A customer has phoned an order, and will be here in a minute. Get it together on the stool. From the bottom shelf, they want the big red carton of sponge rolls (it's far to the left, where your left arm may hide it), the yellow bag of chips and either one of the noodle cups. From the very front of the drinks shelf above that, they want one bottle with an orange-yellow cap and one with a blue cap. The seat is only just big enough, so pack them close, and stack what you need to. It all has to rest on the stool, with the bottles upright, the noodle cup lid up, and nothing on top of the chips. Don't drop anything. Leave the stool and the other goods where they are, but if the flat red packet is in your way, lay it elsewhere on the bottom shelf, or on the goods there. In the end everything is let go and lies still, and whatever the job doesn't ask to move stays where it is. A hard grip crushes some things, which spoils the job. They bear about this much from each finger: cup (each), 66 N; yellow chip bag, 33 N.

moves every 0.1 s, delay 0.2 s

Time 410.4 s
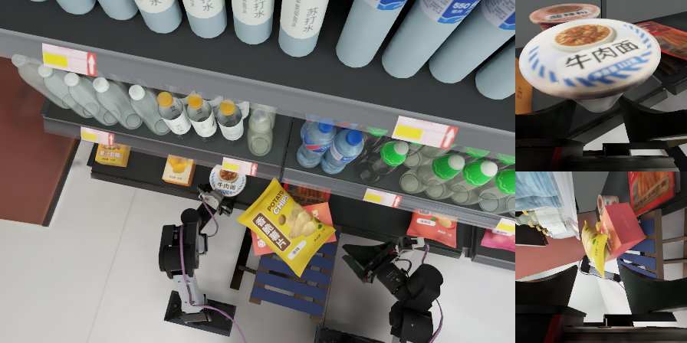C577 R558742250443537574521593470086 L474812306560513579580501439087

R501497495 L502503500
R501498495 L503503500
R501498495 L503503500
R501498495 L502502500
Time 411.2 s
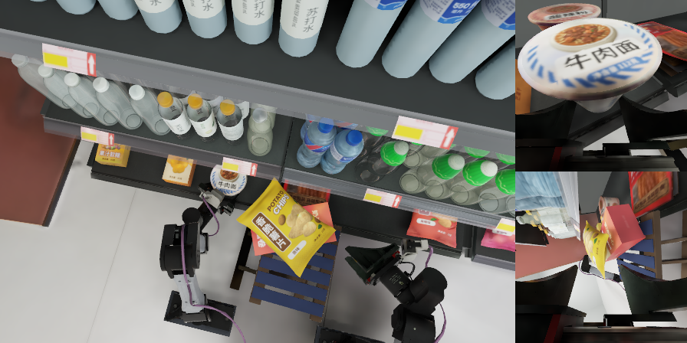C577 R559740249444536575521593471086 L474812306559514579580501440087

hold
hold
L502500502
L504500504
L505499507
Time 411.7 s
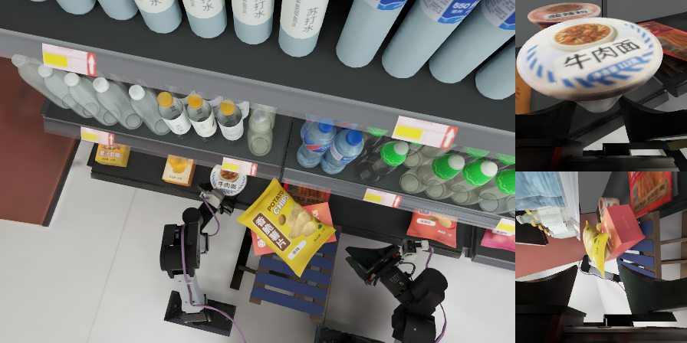C577 R559740249444536575522593472086 L474813306559514579580500440087

L504498506
L501498504
L499499503
L499499502
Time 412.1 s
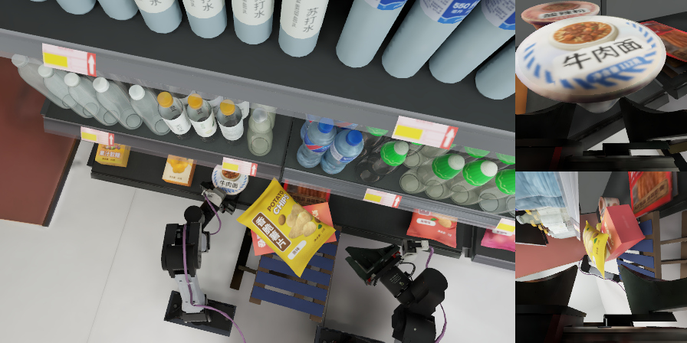C577 R559740249444536575522593472086 L476813307560515579580500440087

L499499502
L499498502
L499498502
L499498502
L499498502
L499499501
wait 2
L501499503
L503499505
L504499506
L504500504
L503500502
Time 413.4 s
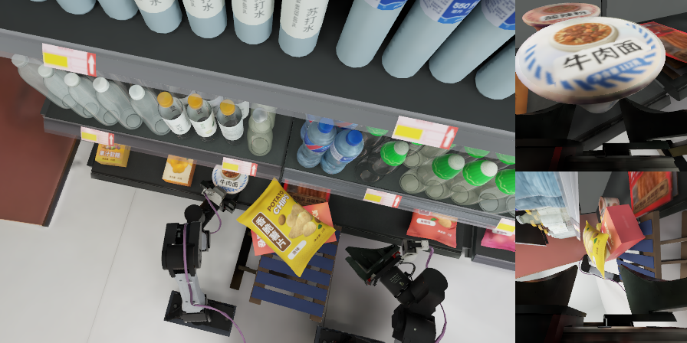C577 R559740249444536575522593472086 L476813309560514579580500440087

hold
hold
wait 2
L501500500499500500479
L501500500500500500479
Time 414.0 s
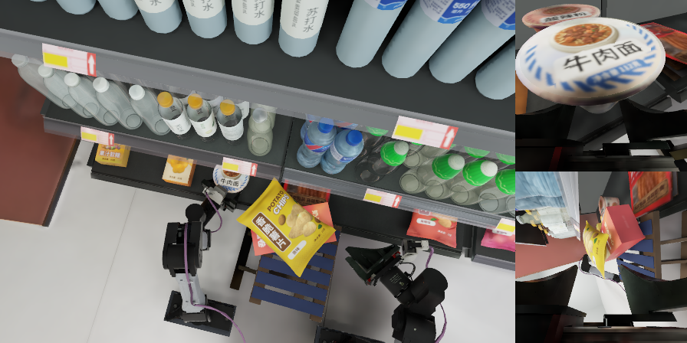C577 R559740249444536575522593472086 L477813309560514579580501440087

L501500499500500500484
L500500499500500500485
L500500499500500500485
hold
L499488495
L498477490
L497463483
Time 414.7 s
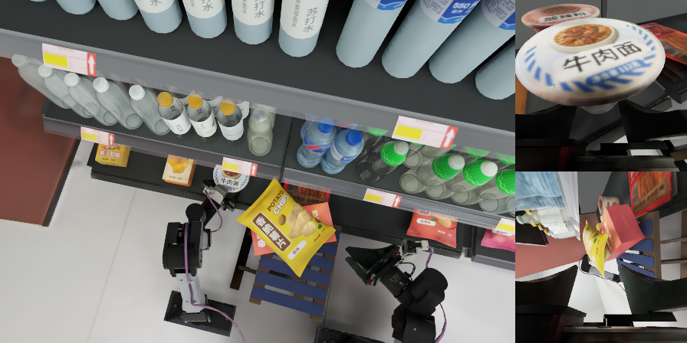C577 R559740249444536575522593471086 L477812310560514579580500440082

L495452480503501500490
L494445479505501500490
L494445477506501500490
L494461483505501500490
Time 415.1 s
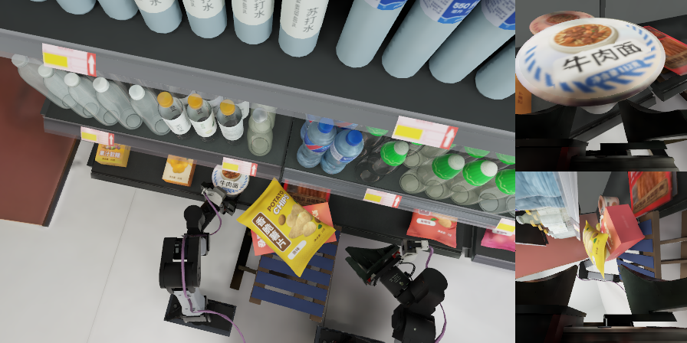C577 R559741249444536575522593471086 L477805305559518579580497440082

L496477490505501500490
L497492494
L497498494
L497496495
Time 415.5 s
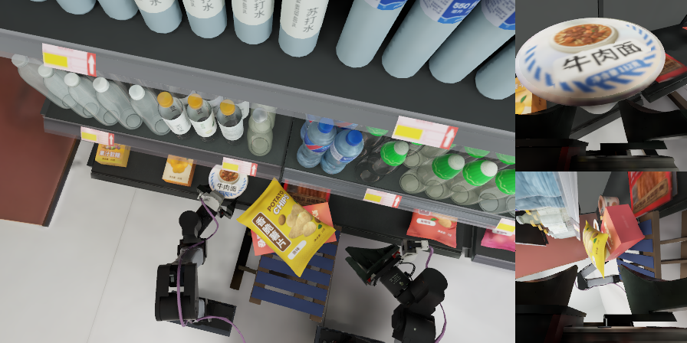C577 R559741249444536575522593471086 L476794301559515579580499440082

L497496495
L498495496
L500494498
L500495499
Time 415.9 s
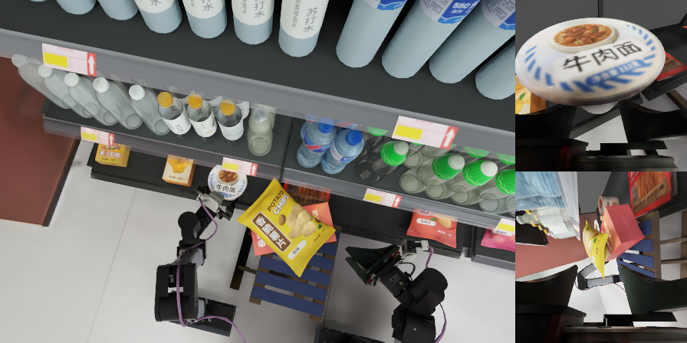C577 R559741249444536575522593471086 L475794300559516579580499440082

L500497500
hold
hold
hold
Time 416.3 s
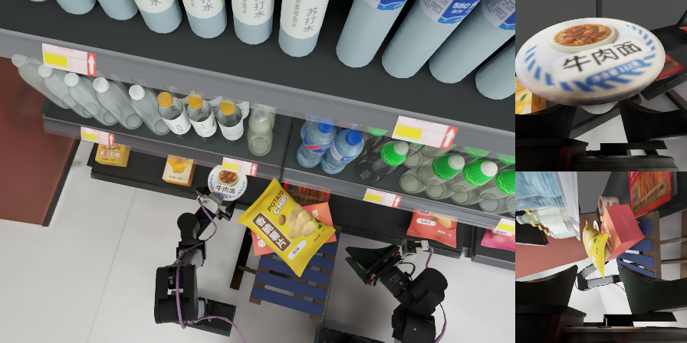C577 R559741249444536575522593471086 L476793299560514579580499439082

hold
L490485487500501501490
L482471473499503501490
L479457465502504501490
L484453464505506501490
L491458465503507500490
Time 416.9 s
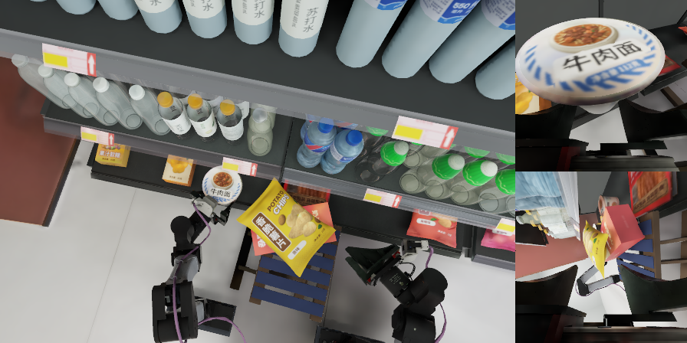C577 R559741249444536575522593471086 L470788294559517579581498441082

L494460467502507500490
L498451475502507500490
L499439484504507500490
L503423494507506501490
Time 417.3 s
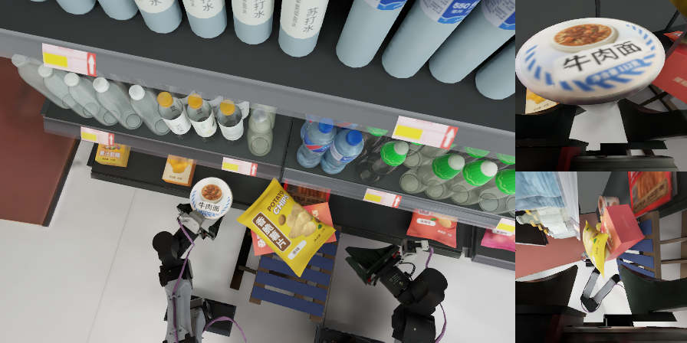C577 R559741249444536575522593471086 L465775282561517578579497439082

L508419497506505502490
L517421496504505501490
L523423496504505501490
L535432491503505501490
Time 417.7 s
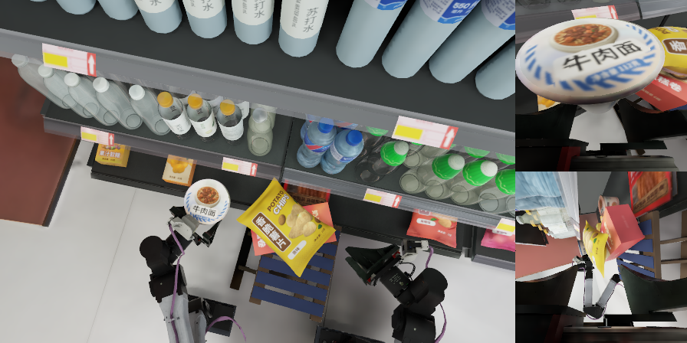C577 R559741249444536575522593471086 L466751277564515575576498435082

L541439486502504500490
L539455484500502499490
L534466485500500499490
L530476486498499499490
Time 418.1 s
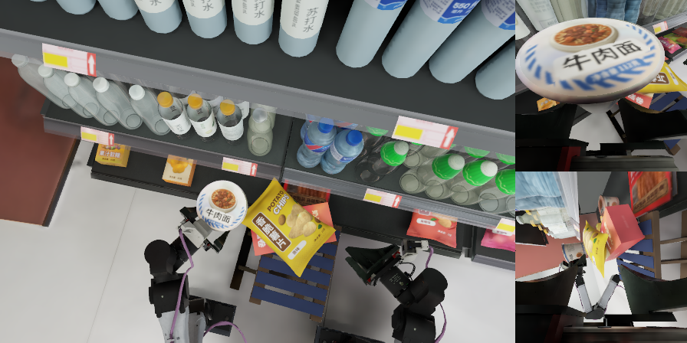C577 R559741249444536575522593471086 L478734272571514569570501428081

L520483493498498499490
L519484492499497499490
L524485488498499499490
L529484483498500498490
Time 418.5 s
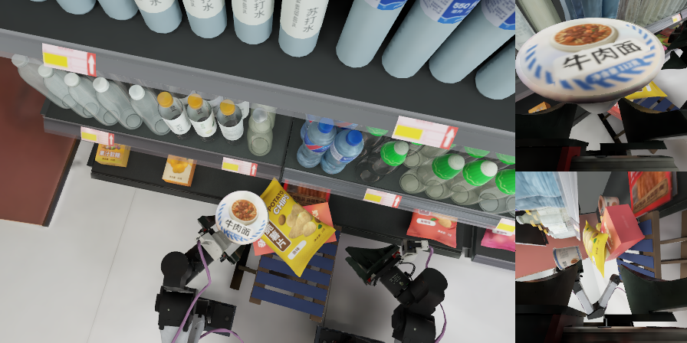C577 R559741249444536575522593471086 L490727265574514565566502425081

L530483483500500498490
L529485482499499498490
L525487485499498498490
L524487485499497498490
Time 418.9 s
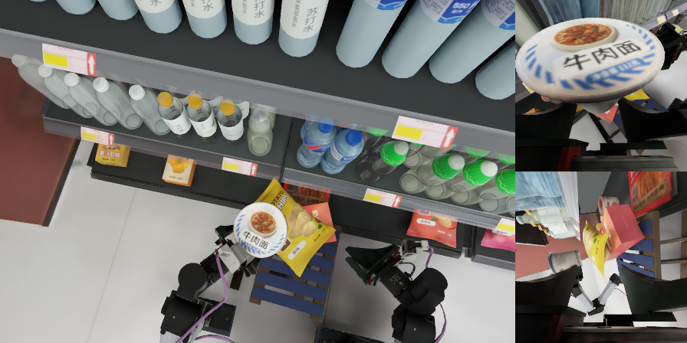C577 R559741249444536575522593471086 L502725255580514558558502419081

L525489485499497498490
L523489486499497498490
L523490486499497498490
L525491485499497498490
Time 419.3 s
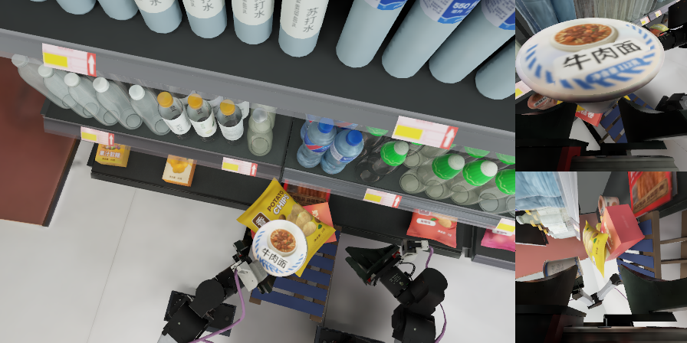C577 R559741249444536575522593471086 L511725247584514553554502416081

L526492485499498497490
L526496484499497498490
L527500482498497498490
L529506480498497499490
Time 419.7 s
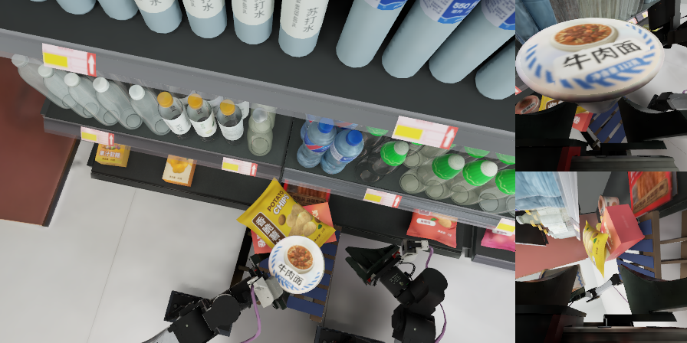C577 R559741249444536575522593471086 L519724238587512548549502413081

L520508491497496500490
L518517491497495502490
L521521486497496502490
L527524477497499502490
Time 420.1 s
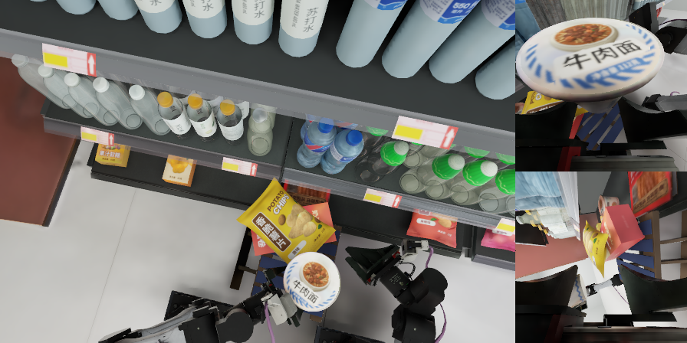C577 R559741249444536575522593471086 L527723231589510545546501411081

L521523485497497503490
L518527486498496503490
L518532484498496502490
L517533481498498502490
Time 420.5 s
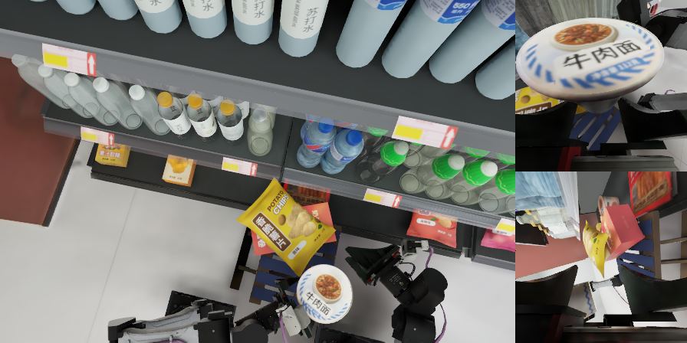C577 R559741249444536575522593471086 L535729223590511543543500410081

L513542487498497503490
L509547493498496503490
L505540497498496503490
L503541499498497504490
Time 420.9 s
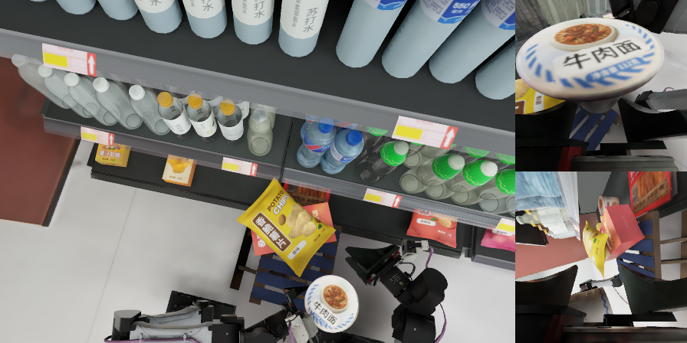C577 R559741249444536575522593471086 L540739217590510541542500409081

L503541499499497502490
L502537499499498503490
L502539499499498504490
L502535499499498503490
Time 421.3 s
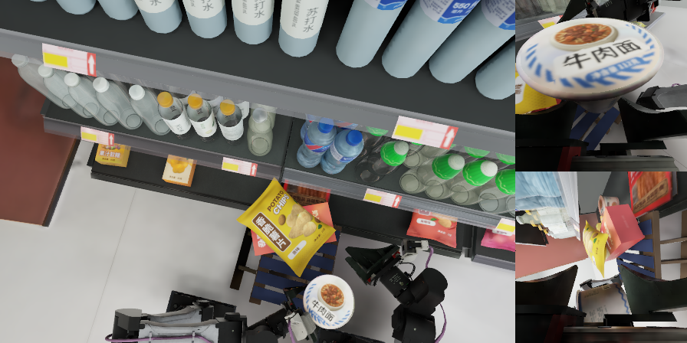C577 R559741249444536575522593471087 L541750217590511543543499410081

L502534499499498503490
L501528499499498504490
L501523499499498503490
L502519499
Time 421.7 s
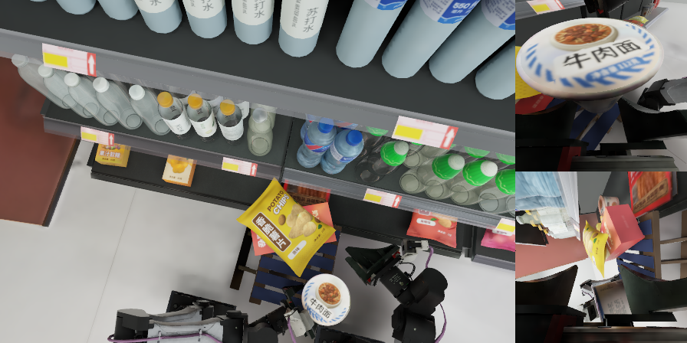C577 R559741249444536575521593471087 L541760217590512543543500410081

L502520499
L501521498499499503490
L501516498499499502490
L501514498
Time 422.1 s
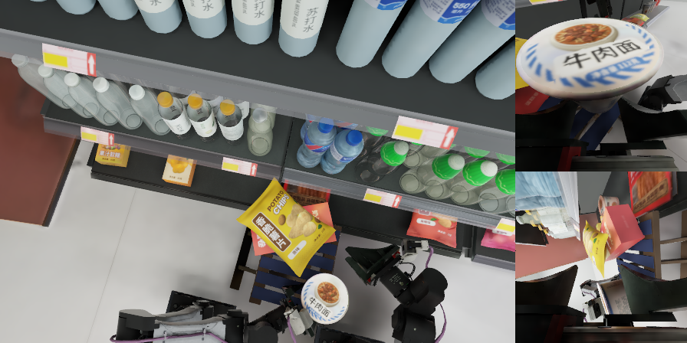C577 R559741249444536575521593471087 L541764217589511543544500410081

L502514498498499502490
L501516498498499503490
L501518498499499503490
L502514498
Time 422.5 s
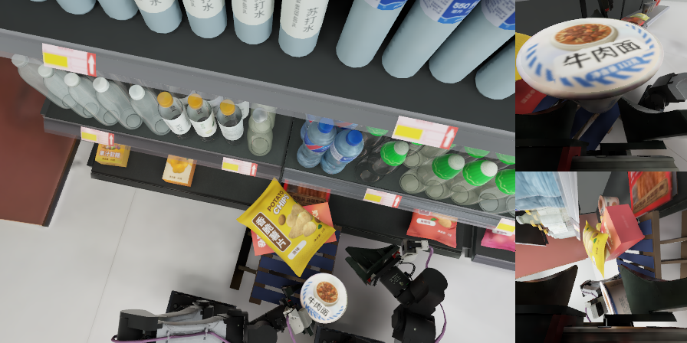C577 R559741249444536575521593471087 L541767217589512543544500410081

L502512498499499502490
L501509498
L501508498
L501508498499499502490
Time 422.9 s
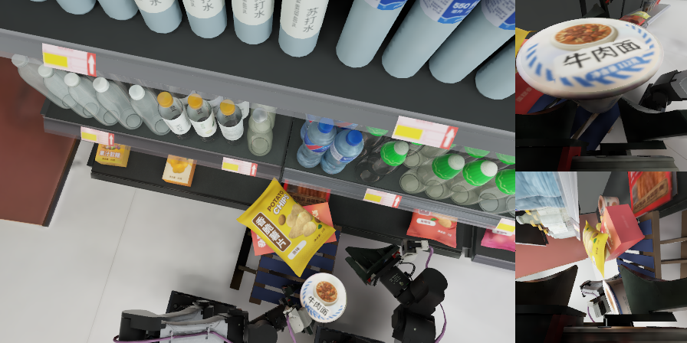C577 R559741249444536575521593471087 L541768217589512543544500410081

L501507498
L501506499
L501503500
hold
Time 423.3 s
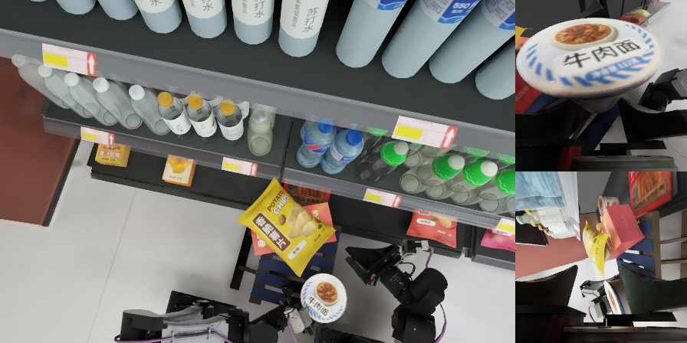C577 R559741249444536575521593471087 L541770216589513543543500410081

hold
hold
hold
R500500500500501500492 L500499500500500500514
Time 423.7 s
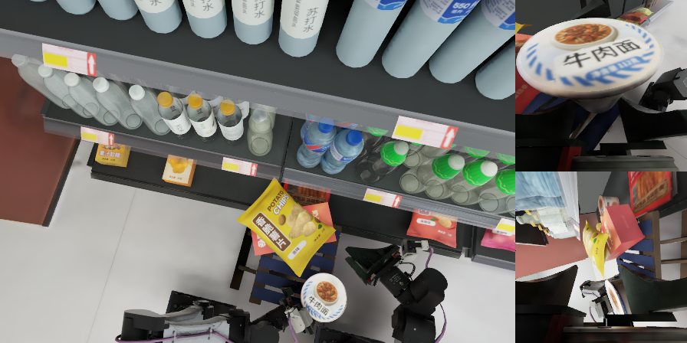C577 R559741249444536575521593471087 L541771217589514544544500410081

R500500500500501500492 L500500500500500500508
R500500500500500500484 L500499500500500500506
R500500501500500499484
R500491507505501494484 L491499495
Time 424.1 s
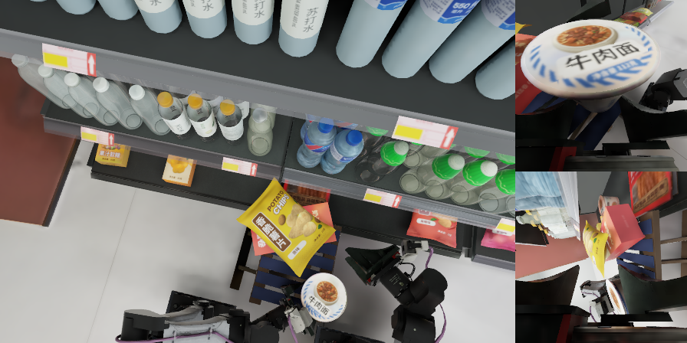C577 R559740248444536575521593471077 L541771217589513544545500410087

R500482513510503489484 L482498489
R501472518514504484488 L473494485
R501463521518505481495 L468494485
R503461523520506480500 L463490495501495501500
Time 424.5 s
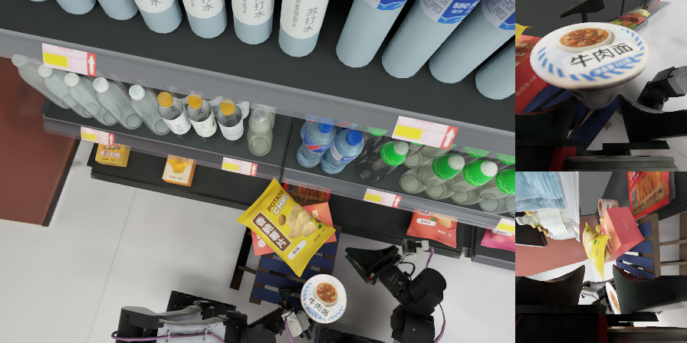C577 R559739250447536577526593474051 L537768213590513542543499410087

R504464524519506480500 L460484506502493500500
R504469522516506482500 L463479520502490498500
R504472520514506484500 L469474527503490497500
R504474519513506485500 L473472529504490497500
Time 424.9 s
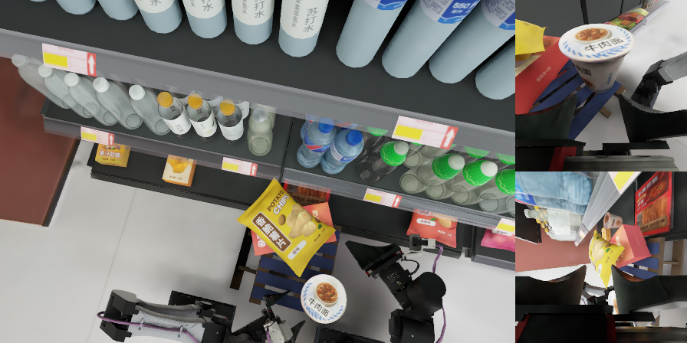C577 R558729255455530584540591488051 L526764211589512544544500410087

R504479515511505488500 L482476523504493497500
R503478515511505489500 L484472523504493497500
R503476515511504489500 L484471526505492499500
R502472516513504487500 L482466529505492498500
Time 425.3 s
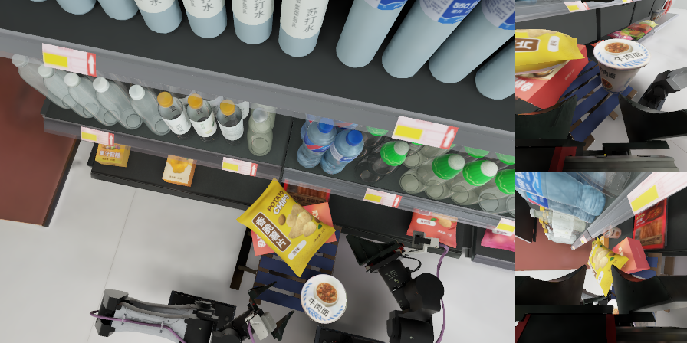C577 R558724259461527588550587496051 L518757218585508552552499415087

R502475514511504489500 L486470522505495498500
R501476513511504489500 L489471520505496499500
R502475514512504489500 L491470522506496499500
R501472516513505488500 L490465526506494499500
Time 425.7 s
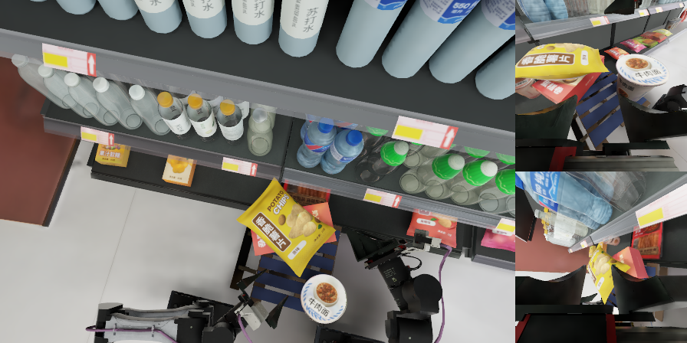C577 R558720262466522591557582501051 L512749228578504562562500422087

R502475513511504489500 L493472519505497500500
R502475513510505489500 L496473519505498501500
R502474514511505489500 L496473522505497501500
R500471515513505488500 L495469526506495501500
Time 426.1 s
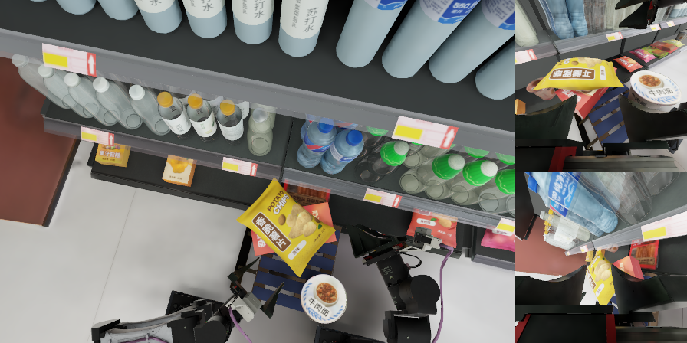C577 R558715266470517594565575507051 L508738237571497570570500429087

R501475513511504489500 L498474518505498501500
R502475512510505489500 L498472519505498500500
R501474513511505489500 L496469522505497499500
R500471514513505488500 L494465527506495499500
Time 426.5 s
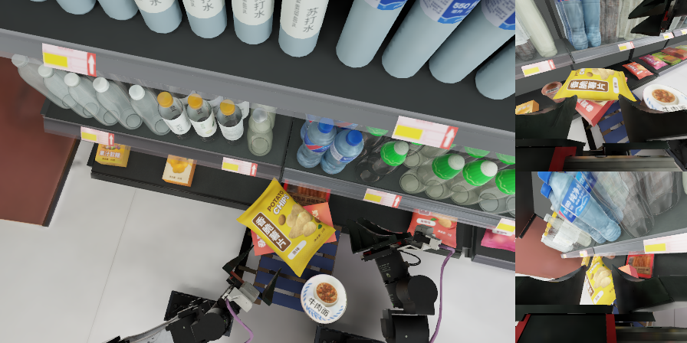C577 R558710269474512596572568511051 L505731246565495576576502436087

R501475512511505490500 L497472520505498500500
R502475512510505490500 L496472520505498500500
R501473512511505489500 L495470523505497500500
R500470513512505488500 L493465528506496499500
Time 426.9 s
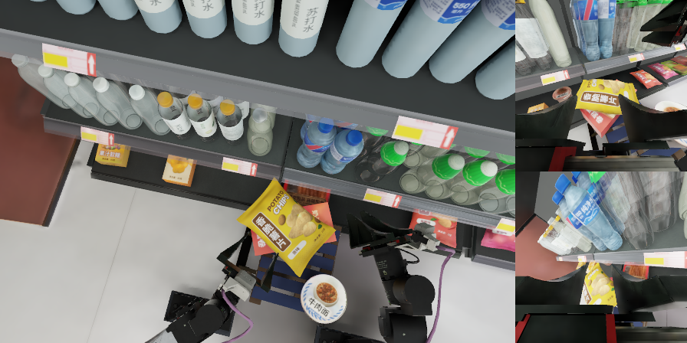C577 R557705272477505597578560515051 L503723254558490581582503442087

R500474511510505490500 L495472521505498500500
R500475511510505490500 L495474521505498500500
R500473512511505490500 L493471523505498500500
R499471513512506489500 L490466528506496499500
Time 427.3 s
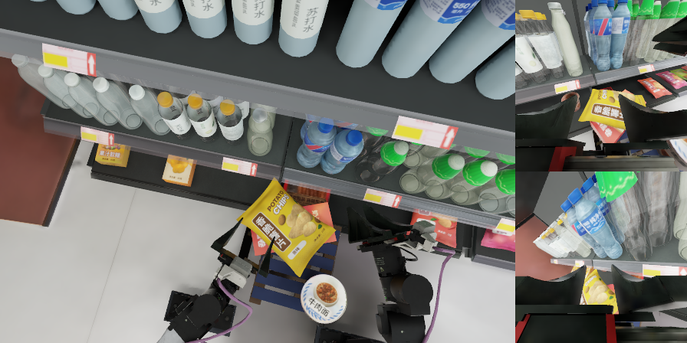C577 R557699275480499598584551518051 L500714263551486585586503449087

R500475510510505490500 L494472522505498499500
R500476510510505490500 L494473522505498499500
R500474511511506490500 L491472524505498499500
R498471512512506489500 L488468529505496499500
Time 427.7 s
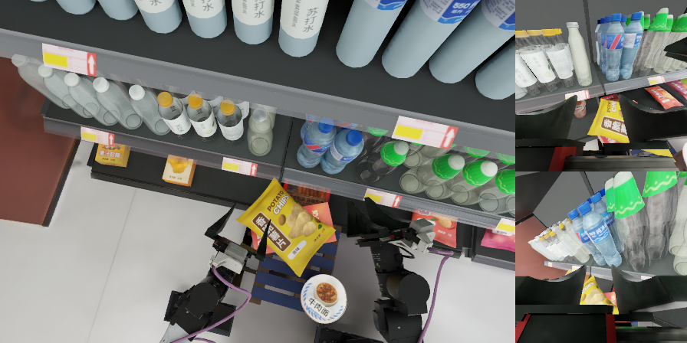C577 R556694278482492598589542519051 L497706272545482587589503455087

R499476510509505491500 L492474522504498499500
R499477511509506490500 L492474522504498499500
R499475512511506490500 L489473525504498498500
R497473513512506489500 L486469529505497497500
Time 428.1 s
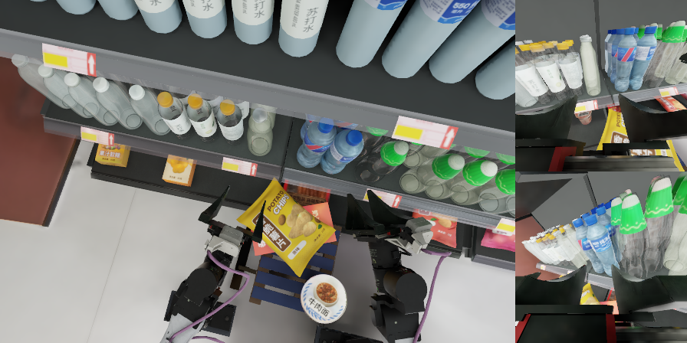C577 R556689281485485598593532519051 L493700282539479590592504461087

R499478510509505491500 L489473521505498498500
R499478511509506491500 L490475522505498498500
R498475512510506490500 L489475526505498498500
R497474513511506490500 L486473531505497498500
